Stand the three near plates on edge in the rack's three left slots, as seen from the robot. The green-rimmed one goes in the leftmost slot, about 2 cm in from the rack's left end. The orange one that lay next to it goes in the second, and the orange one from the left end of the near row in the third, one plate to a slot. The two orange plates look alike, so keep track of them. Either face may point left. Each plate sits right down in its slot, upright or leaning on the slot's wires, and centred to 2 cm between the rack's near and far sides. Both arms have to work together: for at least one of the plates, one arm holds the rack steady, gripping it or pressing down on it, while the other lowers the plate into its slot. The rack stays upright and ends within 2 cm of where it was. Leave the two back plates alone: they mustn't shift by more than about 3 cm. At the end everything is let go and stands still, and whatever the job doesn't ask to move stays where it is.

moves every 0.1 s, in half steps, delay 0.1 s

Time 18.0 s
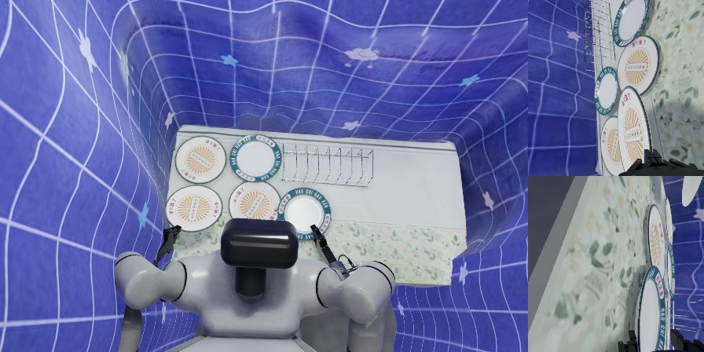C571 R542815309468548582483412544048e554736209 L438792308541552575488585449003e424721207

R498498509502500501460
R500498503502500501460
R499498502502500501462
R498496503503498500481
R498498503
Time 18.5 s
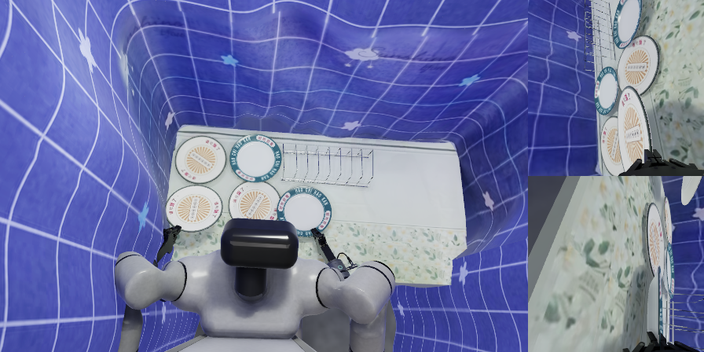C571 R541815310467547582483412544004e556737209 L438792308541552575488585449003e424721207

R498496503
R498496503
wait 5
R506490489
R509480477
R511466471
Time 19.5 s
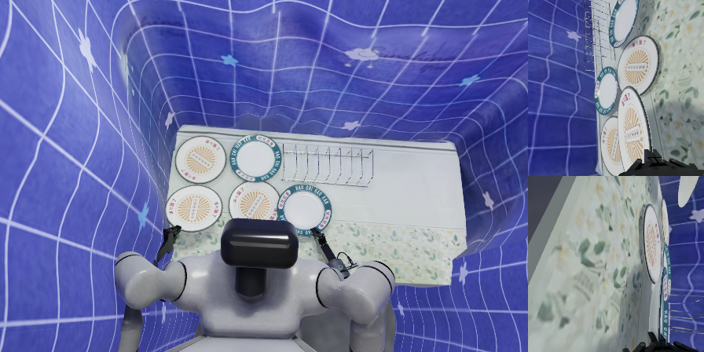C571 R541813310467546582483411542003e556736209 L438792308541552575488585449003e424721207

R511456476
R506444482495502504498
R506440485494506505498
R503436490492508511498
R502436494489512519498
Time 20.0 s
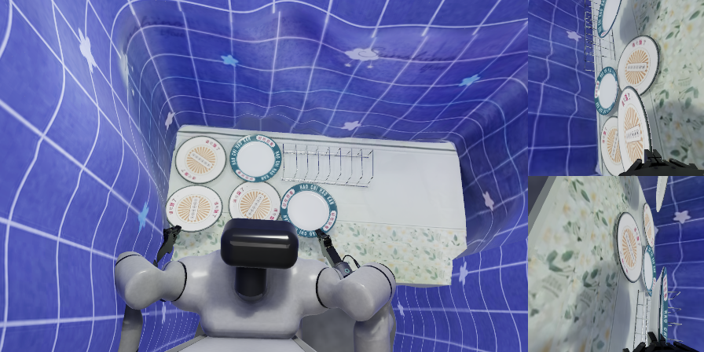C571 R543798307467546583488411544003e558725202 L438792308541552575488585449003e424721207

R501464496493506512498
R503494492
R505506494
R502502497
R501502496
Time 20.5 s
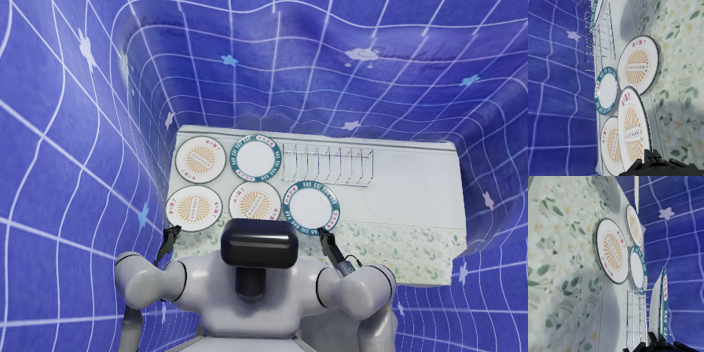C571 R543792306467546582497412548003e561719200 L438792308541552575488585449003e424721207

R501504496
R501502498
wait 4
R502474514497500510498 L503486522494498491498
R504446525493498522498 L507470545487498481498
R504440528493494522498 L510466550487500483498
R504450535489494522498 L510472547485500484498
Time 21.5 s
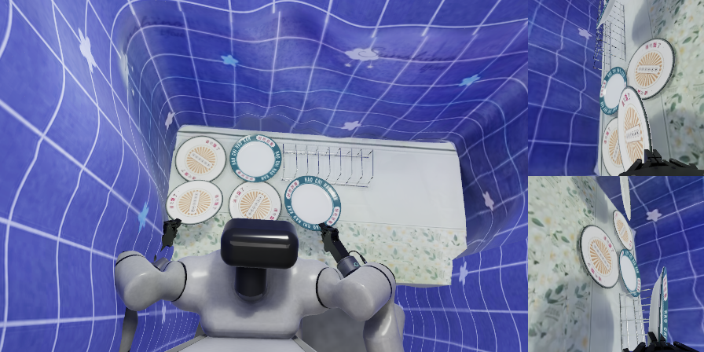C571 R544784310461545580508415551003e573716203 L439788315545552572499581442003e413720211

R503452547487494525498 L510474550481500481498
R500464537491494518498 L508480540487502488498
R500472540490496517498 L512484538484500491498
R500470554482500524498 L516482546476496485498e417482575
R498474546488498516498 L510480540489500492498e440490560
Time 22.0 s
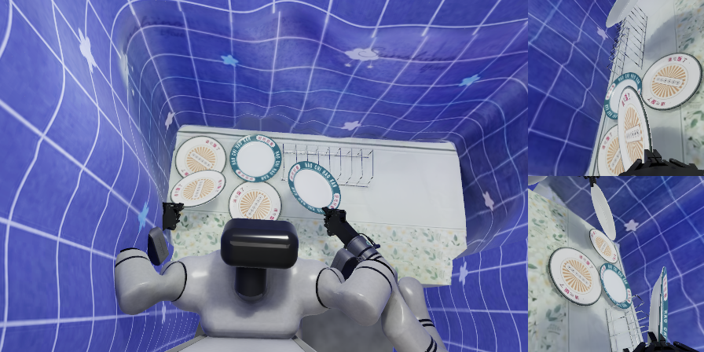C571 R544774322450545574527426562003e595710216 L442783326551557564516567427003e393716224

R494478545487498515498 L512480544488500493498
R491476556479502522498 L520478550475492484498
R496480546486500512498 L514478545489500494498e455482574
R491482543484502511498 L519478539488498496498e469488572
R485482551477506518498e536464596 L527474547477488488498
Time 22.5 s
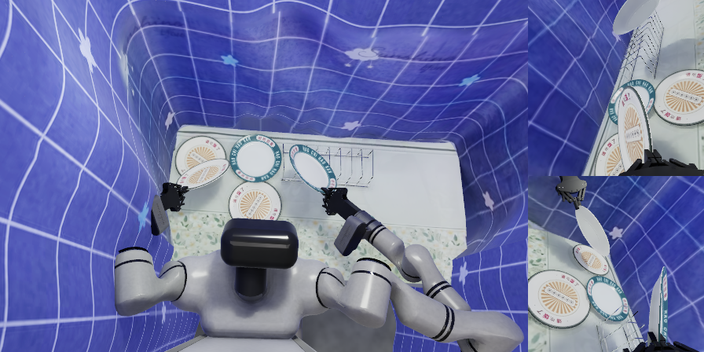C571 R542770333444548568539443572003e611704237 L445779336554562557529550418003e379711244

R490480544487504511498 L522472544489498494498
R489482539487504508498 L525472541488496496498
R482482541477510515498 L532468544477486491498
R485480541484506508498 L529464541491494496498
R481480536485506507498 L533466537488492496498
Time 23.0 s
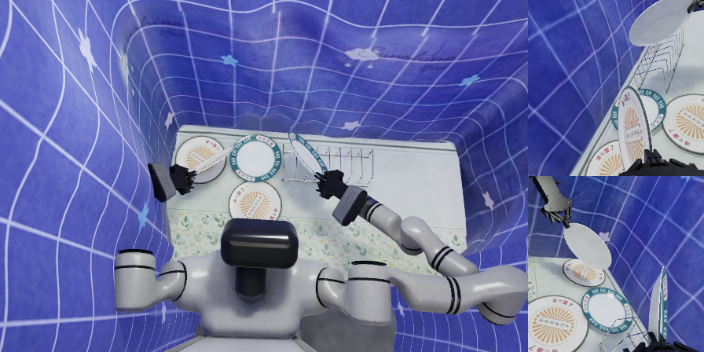C571 R539766342443552564550460577003e615696255 L452772345554566552539535415003e375710262

R477480538477512511498 L537464537480484493498
R481480536484508508498 L534460538491490496498
R481478533485510507498 L537462530488488496498
R478480533477516508498 L542458531482480494498
R479476529486510505498 L539458528491488496498e521498573
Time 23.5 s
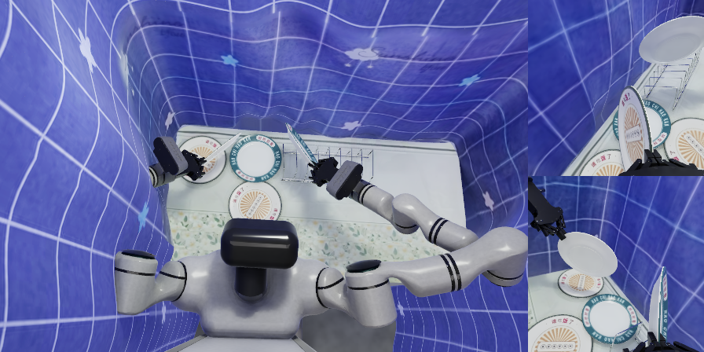C571 R534763349444559559561481577003e613685272 L460764353551572548554517417003e377709280

R479474529486512505498 L539460524492486497498e528496573
R480484527477520508498 L547458520484476495498
R480476527488512503498 L541460518492486497498
R481476523488514503498 L541460515492486497498
R483480523480524507498 L545456513485474497498
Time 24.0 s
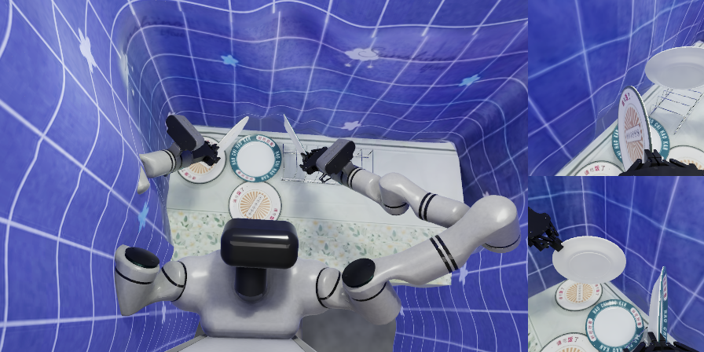C571 R529759354449567555573499569003e604671285 L469755358544576547570504429003e386704301

R483478523489516504498 L542460511494486498498
R481480519489516504498 L542462506495484496498
R485488517479524505498 L544460505486470495498
R477482518478528506498 L560444507491470496498
R474482515478530509498 L559446504491470496498
